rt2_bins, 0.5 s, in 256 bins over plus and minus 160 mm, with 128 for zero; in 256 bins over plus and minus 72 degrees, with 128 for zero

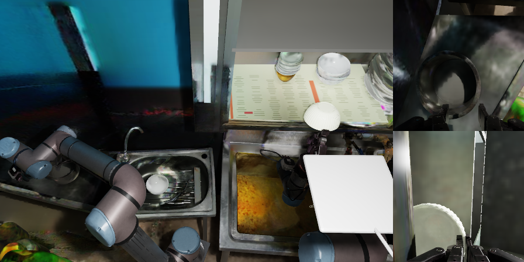R 357 -57 580, 37 -5 93, -89 -30 34, 5. L 47 1024 187, 23 16 -96, -79 -55 -28, 44. Camera -303 106 1340, 55 24 -80, 37 -93 -2

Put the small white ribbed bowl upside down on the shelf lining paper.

0 136 131 113 128 128 128 254 128 128 128 128 128 128 127
